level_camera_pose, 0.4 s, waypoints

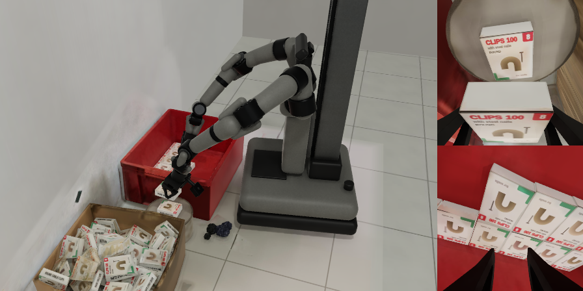R -165 1238 1751, -30 95 10, -1 10 -99, 32. L -183 1135 1339, -33 93 14, -45 -2 -89, 62. Camera 1354, 0 56 83, 100 0 0
R459809688470595510499510401032 L454784585467593514455498411062

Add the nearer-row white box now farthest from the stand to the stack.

R459814689471595511481506402031 L455789583468594513463500407045
